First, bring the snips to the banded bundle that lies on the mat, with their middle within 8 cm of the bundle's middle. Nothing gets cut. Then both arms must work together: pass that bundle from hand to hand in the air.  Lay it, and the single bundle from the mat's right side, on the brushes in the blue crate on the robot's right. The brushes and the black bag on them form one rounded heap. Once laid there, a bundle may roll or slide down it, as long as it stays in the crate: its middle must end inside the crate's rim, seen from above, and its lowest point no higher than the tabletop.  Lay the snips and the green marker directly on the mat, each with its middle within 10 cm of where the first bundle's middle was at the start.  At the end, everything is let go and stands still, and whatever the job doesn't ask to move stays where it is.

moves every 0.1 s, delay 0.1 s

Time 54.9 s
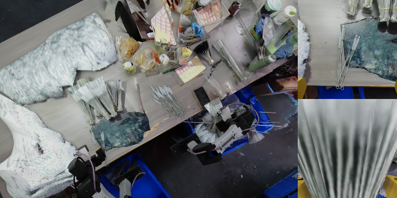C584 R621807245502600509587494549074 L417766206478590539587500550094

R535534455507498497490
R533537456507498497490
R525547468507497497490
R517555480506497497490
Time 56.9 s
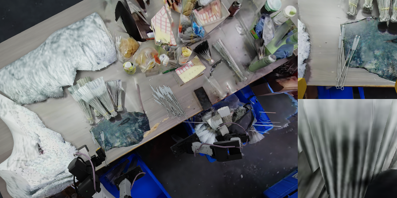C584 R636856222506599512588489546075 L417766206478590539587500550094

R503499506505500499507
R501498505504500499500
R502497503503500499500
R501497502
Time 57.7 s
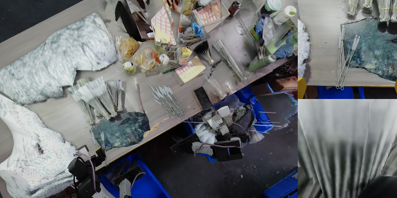C584 R637856224506598516588487545083 L417766206478590539587500550094

R501498499
R501498499
R501498499
R501498499
R501498499
R501498499
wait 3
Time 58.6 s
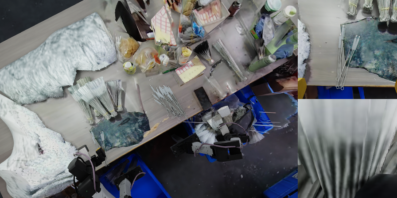C584 R637856224507598517588486545083 L417766206478590539587500550094

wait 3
R500490499
R501480498
R504465498
R510456499500500497500
R513443500500499495500
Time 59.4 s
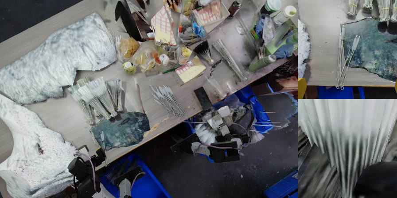C584 R635849223504599516589489545083 L417766206478590539587500550094

R514434500500499495500
R514431510503497488493
R516431520506495481493
R511446533510491476486
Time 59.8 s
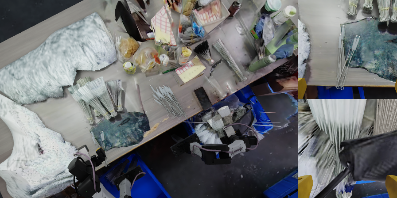C584 R637828223511598517587483545078 L417766206478590539587500550094

R508460544513488473489
R502477550514486473484
R494489549513486477489
R486490555512483480483
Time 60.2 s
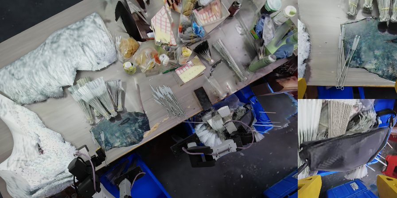C584 R641814233539587528572452550060 L417766206478590539587500550094

R480487560510481481488
R467485562503479492489
R457485560495478503494
R456486549487481513500
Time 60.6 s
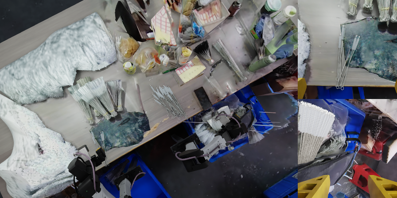C584 R633809254547575547544434561039 L417766206478590539587500550094

R464478544485483514500
R462482544483484516500
R457487546483483516500
R451491550487482513500
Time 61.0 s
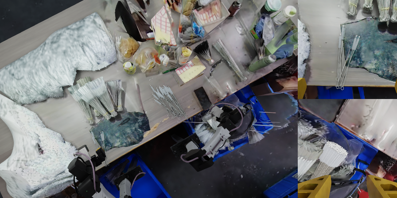C584 R616804267519591538539458582038 L417766206478590539587500550094

R448495552490481510500
R443501552494481506500
R442506553498480504500
R440510551500481502500
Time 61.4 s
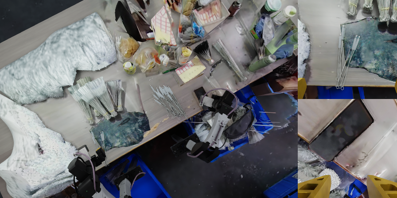C584 R597802283501596529520471594038 L417766206478590539587500550094

R440511552502482501500
R439512553503483501500
R439514553503484500500
R439516553502485500500
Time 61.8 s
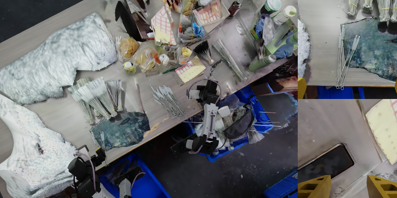C584 R577805299493595531498469595038 L417766206478590539587500550094

R439518552502486500500
R440520552502487501500
R440521551502488501500
R446519546501490501500
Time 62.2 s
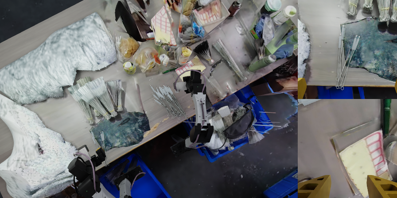C584 R557810315488594532480466592038 L417766206478590539587500550094

R450518541501491500500
R461515533501493500500
R468514526500494500500
R480511516500497500500
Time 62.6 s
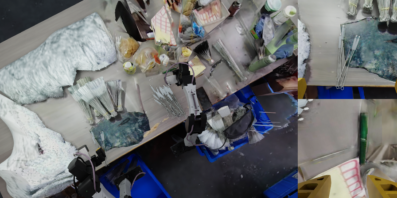C584 R544814326484593532471464589038 L417766206478590539587500550094

R487510509
R491509505
R492508505
R492509505
R492509505
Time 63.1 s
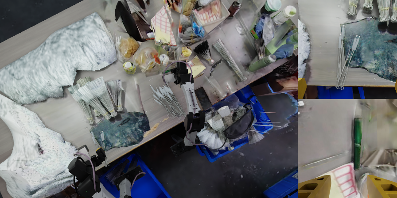C584 R541815329483593533469464588038 L417766206478590539587500550094

R493508504
R495505503
R498501503
R500499502
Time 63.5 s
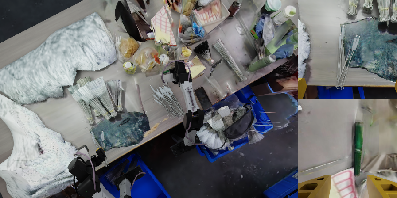C584 R539817330483594531469465588038 L417766206478590539587500550094

hold
hold
hold
R495503500500501497500
R489506500501503493500
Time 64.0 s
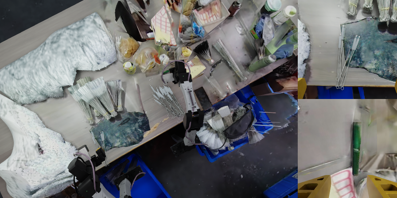C584 R539817330483593532469464588038 L417766206478590539587500550094

R480511500502506487500
R476515500502508482500
R479523503502510480500
R484527507503511480500
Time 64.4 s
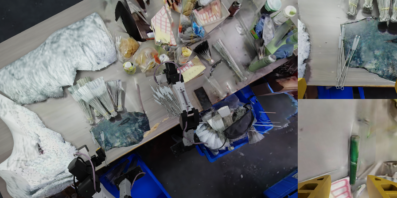C584 R531819330493594534467466588038 L417766206478590539587500550094

R497527509502510485500
R506524511502508491500
R509515511502505495500
R507509509502503497500
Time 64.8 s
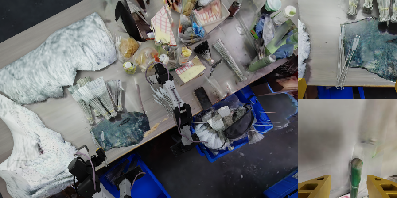C584 R525830333510593534468470590038 L417766206478590539587500550094

R505507507
R505507506
R505509506
R504510506
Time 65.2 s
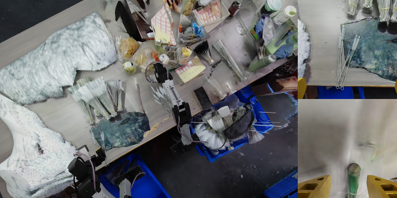C584 R525833335512593536469469590038 L417766206478590539587500550094

R504510505
R504509504
R505506503
R505505501
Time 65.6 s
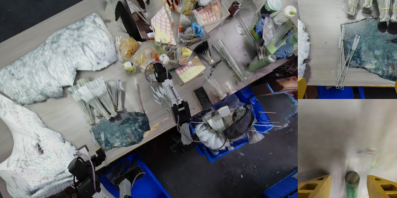C584 R524835336512592536469469590038 L417766206478590539587500550094

R505505500
R505505500
R505505500
R505505500
R505505499
R504505499
R504505499
R504505499
R504505499
R504505499
R504505499
R504505499
R503505499
R503504499
R503504499
R503504499
R503504499
R503504498
R502504498
R502504498
R502504498499500500462
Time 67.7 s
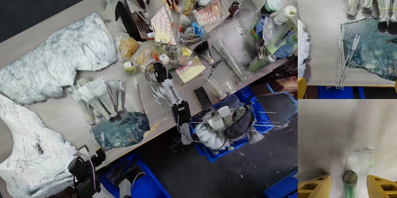C584 R525835337512592537469468590038 L417766206478590539587500550094

R502504498499500500462
R499501498499500500485
R498501497499499500485
R498501497499499500485
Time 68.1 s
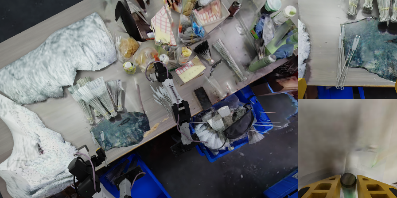C584 R526836337513592537469469590016 L417766206478590539587500550094

R498501497
R498501497
R498501497
R498501497
R498501497
R498501497
R498501497
R498501497
R498501497
R498501497
R498501497
R498501497
R498501497
R498491497500499497490
R498480497502499493490
R493465489503499492490
R486451483504499494490
R468440470505497498490
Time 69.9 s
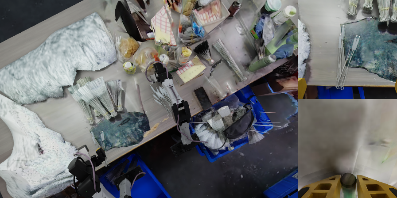C584 R528836334520592532468475591016 L417766206478590539587500550094

R454429463508496502490
R441429458509493504490
R436437456508491506490
R436450452505491506490
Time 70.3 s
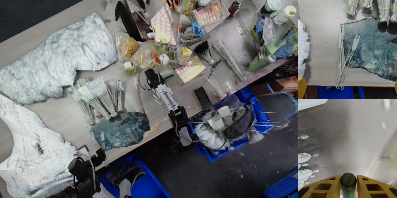C584 R519829321523593529461481590016 L417766206478590539587500550094

R438459449503491506490
R438460448502490506490
R437458447502490508490
R438456445502490509490
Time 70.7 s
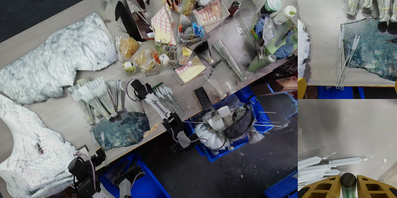C584 R499826301522594526448489585016 L417766206478590539587500550094

R437455445503490511490
R440455442503490511490
R443457438502490511490
R449459433501490510490
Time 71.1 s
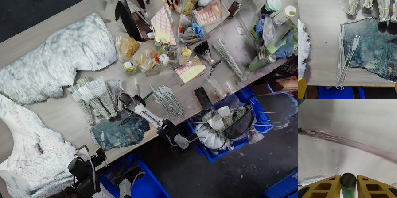C584 R485824284522595524438495578016 L417766206478590539587500550094

R453461431500490510490
R459464428499490510490
R463466426499490510490
R467467423498490509490
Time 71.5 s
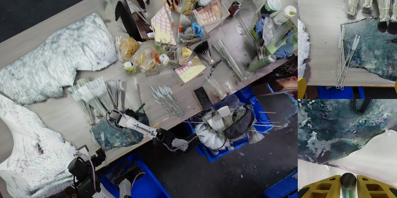C584 R472823258522595522427501568016 L417766206478590539587500550094

R470468421498490508490
R471473422497491508490
R471479424496492508490
R477499445497495508490
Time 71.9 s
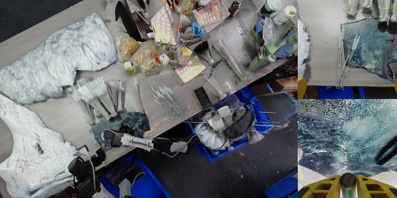C584 R466821237522595522419505558016 L417766206478590539587500550094

R483519464497498507490
R490522481498500506490
R496519489498501503490
R494509492499500504490
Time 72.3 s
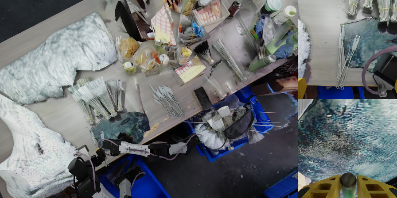C584 R463830224519596521416505554016 L417766206478590539587500550094

R492503492499500506490
R492501492499500506490
R492500493499500506490
R491496493499500505490
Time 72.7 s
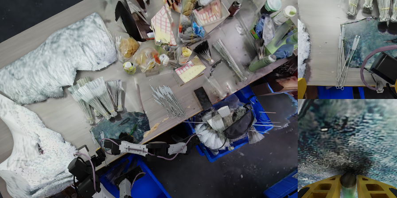C584 R463836224520596521416505554016 L417766206478590539587500550094

R492494493499500505490
R491493492499500505490
R491493492499500505490
R491493492499500505521
R491493493499500505521
R493493494499500505516
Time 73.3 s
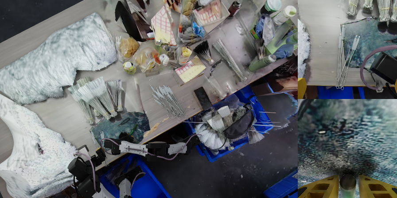C584 R462837224518596521416504554027 L417766206478590539587500550094

R496492494499500503500
R497492495
R497492495
R497492496
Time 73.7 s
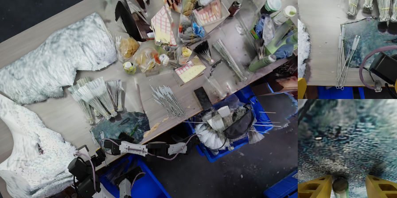C584 R462837223517596521417503555035 L417766206478590539587500550094

R497492498
R497492500
R497493501
R497493501
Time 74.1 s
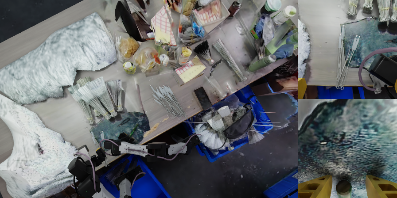C584 R462837222517597520416504555035 L417766206478590539587500550094

R498494502
R498497502
R499499502
R499500502
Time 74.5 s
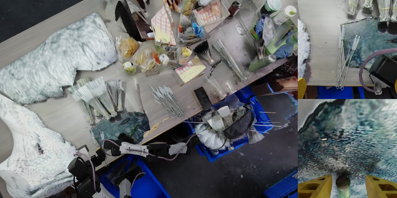C584 R461835222515597520416502555035 L417766206478590539587500550094

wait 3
R499490501
R499479501
R499463501500500502500
R498451501501500505500
R504438503496504511509
